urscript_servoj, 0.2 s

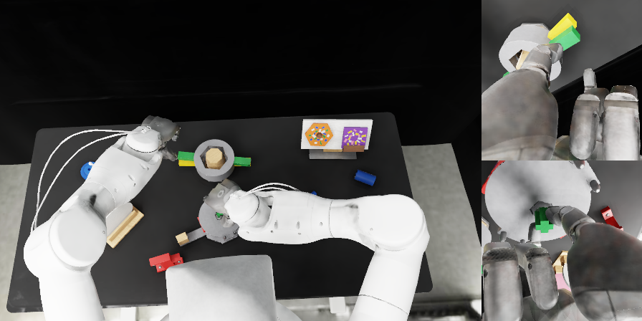R joints 104 -30 -29 103 -86 11 -30, 426 4 101, 2 1 -100, -94 -33 -2, 14, tips -51 -81 195, -48 -103 194, -30 -76 98, -10 -80 91, 9 -86 81. L joints 111 -15 -53 57 -57 0 -4, 633 125 133, 4 -2 -100, 100 -6 4, 40, tips -49 71 195, -47 121 195, -25 80 97, -5 82 92, 13 87 82. Camera 69 -34 1240, 41 -3 -91, -10 -99 -2
servoj([1.8132, -0.5312, -0.5025, 1.8055, -1.4948, 0.1957, -0.5236]) # right
rq_move(218) # right
set_thumb([-0.051, -0.081, 0.195]) # right
set_index([-0.048, -0.103, 0.194]) # right
set_middle([-0.030, -0.076, 0.098]) # right
set_ring([-0.010, -0.080, 0.091]) # right
set_little([0.009, -0.086, 0.081]) # right
servoj([1.9342, -0.2569, -0.9182, 0.9924, -0.9921, 0.0020, -0.0639]) # left
rq_move(152) # left
set_thumb([-0.049, 0.071, 0.195]) # left
set_index([-0.047, 0.121, 0.195]) # left
set_middle([-0.025, 0.080, 0.097]) # left
set_ring([-0.005, 0.082, 0.092]) # left
set_little([0.013, 0.087, 0.082]) # left

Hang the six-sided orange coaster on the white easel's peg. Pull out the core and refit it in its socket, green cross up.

servoj([1.8217, -0.5205, -0.5219, 1.7986, -1.4856, 0.1813, -0.5198]) # right
rq_move(255) # right
set_index([-0.049, -0.104, 0.195]) # right
rq_move(146) # left
set_thumb([-0.049, 0.072, 0.195]) # left
set_index([-0.047, 0.120, 0.195]) # left
